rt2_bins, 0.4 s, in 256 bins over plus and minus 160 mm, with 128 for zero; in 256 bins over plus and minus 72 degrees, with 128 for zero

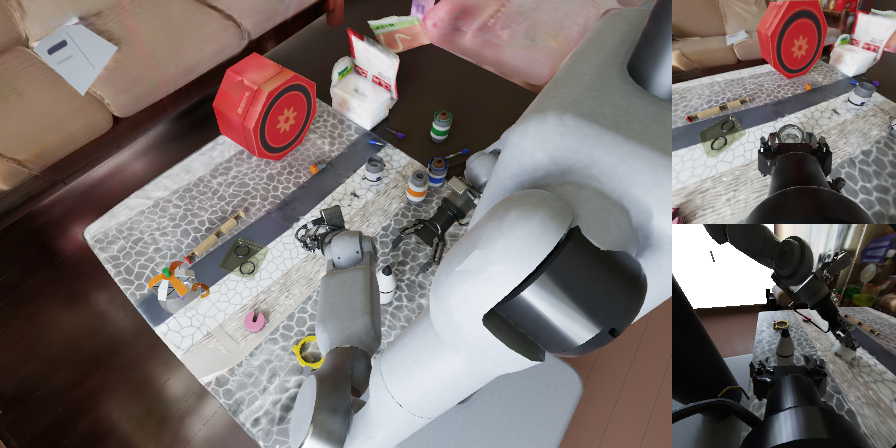R 226 -58 86, 18 83 -53, 98 -21 0, 81. L 461 -23 54, 62 -35 -70, -48 -88 1, 64. Camera 28 449 992, 36 -46 -82, -79 -62 0

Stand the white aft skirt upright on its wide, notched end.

0 128 128 128 128 128 128 21 129 128 129 128 128 128 170
